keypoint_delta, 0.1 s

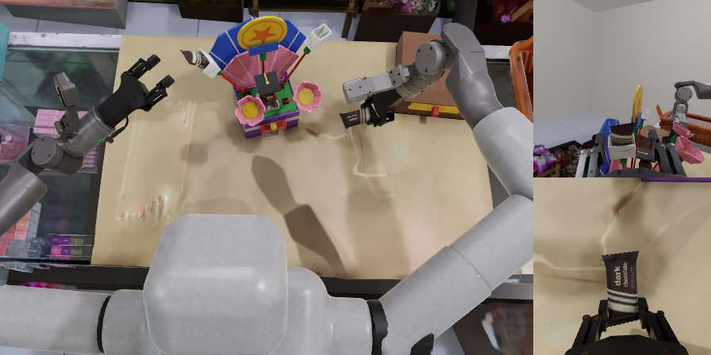R 231 980 471, -34 94 1, -26 -10 96, 35. L -202 748 447, 78 -29 55, 52 -16 -84, 52. Camera 1040, -1 95 31, 100 1 0

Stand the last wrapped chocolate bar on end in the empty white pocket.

R501499502496498515503500489 L500500500502500496497501504
